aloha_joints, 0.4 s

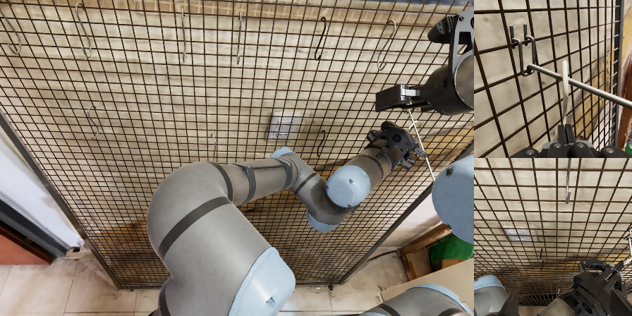R joints -71 -52 -111 -76 81 16, 376 -357 1542, 53 2 -85, 1 -100 -2, 87. L joints -142 -138 -79 21 92 0, 456 -499 1335, 61 -74 -28, -78 -63 -2, 4. Camera -7 -9 1943, 56 -8 -83, -5 -100 6
[-2.480, -2.406, -1.387, 0.365, 1.598, 0.007, 0.04, -1.239, -0.913, -1.933, -1.332, 1.420, 0.275, 0.99]

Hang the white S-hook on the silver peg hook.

[-2.481, -2.430, -1.368, 0.369, 1.599, 0.007, 0.17, -1.239, -0.913, -1.933, -1.332, 1.420, 0.275, 0.99]
